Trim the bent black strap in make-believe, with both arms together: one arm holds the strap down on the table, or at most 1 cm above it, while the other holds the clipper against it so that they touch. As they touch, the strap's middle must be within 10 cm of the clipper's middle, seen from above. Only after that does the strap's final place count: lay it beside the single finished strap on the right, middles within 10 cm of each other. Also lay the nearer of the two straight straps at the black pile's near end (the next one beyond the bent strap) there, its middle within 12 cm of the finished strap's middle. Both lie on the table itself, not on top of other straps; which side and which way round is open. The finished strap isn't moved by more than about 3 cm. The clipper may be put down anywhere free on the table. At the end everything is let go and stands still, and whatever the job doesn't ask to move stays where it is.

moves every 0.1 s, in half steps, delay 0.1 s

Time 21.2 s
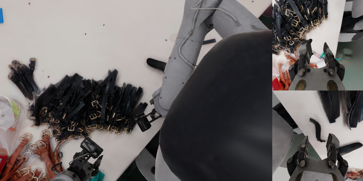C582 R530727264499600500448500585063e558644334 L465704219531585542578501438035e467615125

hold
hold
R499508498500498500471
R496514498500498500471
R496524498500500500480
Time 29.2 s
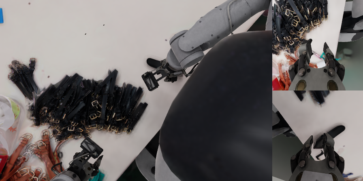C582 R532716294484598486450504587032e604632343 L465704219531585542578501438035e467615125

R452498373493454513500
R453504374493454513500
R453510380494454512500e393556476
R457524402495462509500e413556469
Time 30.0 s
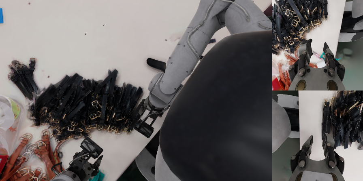C582 R515723256481594471416499554032e571647338 L465704219531585542578501438035e467615125

R494518492
R498508497
hold
hold
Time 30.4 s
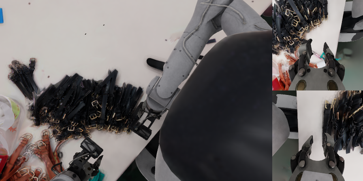C582 R514726255481594471415500553032e569650336 L465704219531585542578501438035e467615125

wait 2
R500508503
R501514502
R501520502
R500524500
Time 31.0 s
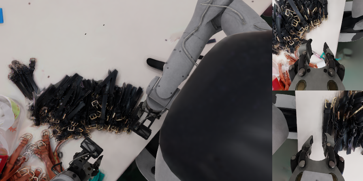C582 R514728255481594471416499554032e569650336 L465704219531585542578501438035e467615125

R500522500
R502520499
R502514499
R503510500
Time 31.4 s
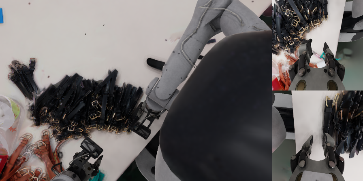C582 R514732255481594471416499554032e569652335 L465704219531585542578501438035e467615125

R504506499
R506506498
R509508495
R512508496
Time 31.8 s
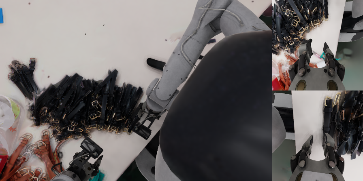C582 R514733254481594471415499553033e569652334 L465704219531585542578501438035e467615125

R511504494
R512500493
R512490496
R511480501
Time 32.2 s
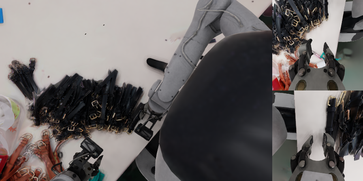C582 R517734253481594471415499553033e570653334 L465704219531585542578501438035e467615125

R510470520
R508464537
R497474565
R486488587e558472526
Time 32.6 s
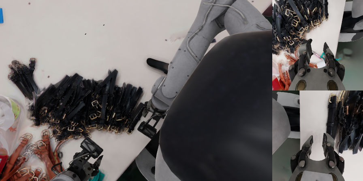C582 R519729257482594470415500552033e574650337 L465704219531585542578501438035e467615125

R490498581e556482517
R499504564
R507506535
R503506523
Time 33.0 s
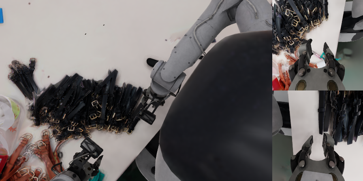C582 R519728269481594470415500553033e582646341 L465704219531585542578501438035e467615125

R500502510
R501500507
R499500506
R499500506
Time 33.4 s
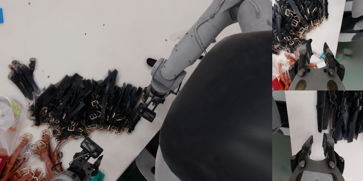C582 R519729271481594470415500553033e584645341 L465704219531585542578501438035e467615125

R498500504
R498498504
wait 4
R498506494
R494514489
R495518486
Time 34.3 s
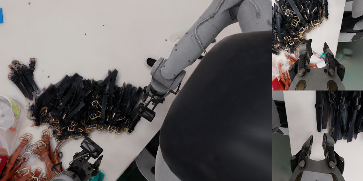C582 R518729271481594471416499554033e583645341 L465704219531585542578501438035e467615125

R496518488
R500514490
R504510489
R500500500
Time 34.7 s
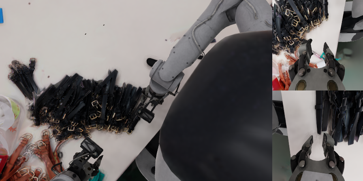C582 R517731270481594471416499554032e582647340 L465704219531585542578501438035e467615125

R500500500
R493494508
R492494506
R492496503
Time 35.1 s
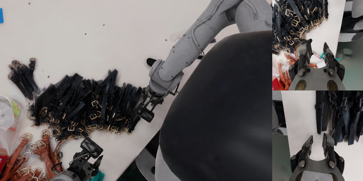C582 R517731271481594471415500553033e582646340 L465704219531585542578501438035e467615125

hold
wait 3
R501500494501502502500
R501500489
R506504485
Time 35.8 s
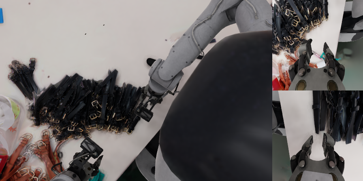C582 R516731271480594472416499555033e582646340 L465704219531585542578501438035e467615125

R506508488
R508508491
R508508491
R500500500
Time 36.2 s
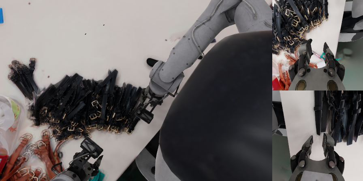C582 R517731270480594472416498555033e581647340 L465704219531585542578501438035e467615125

R500500500500500500500
hold
hold
hold
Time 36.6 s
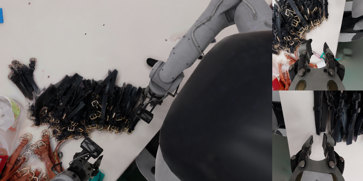C582 R516731270480594472416498555033e581647340 L465704219531585542578501438035e467615125

hold
R506500495499498498500
R511498494498496497500
R512498493
R510500497
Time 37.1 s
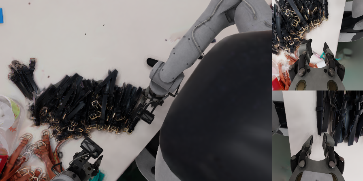C582 R518731269481594471415499553033e581647340 L465704219531585542578501438035e467615125

R507504499
R504506502
R503508500
R503510500
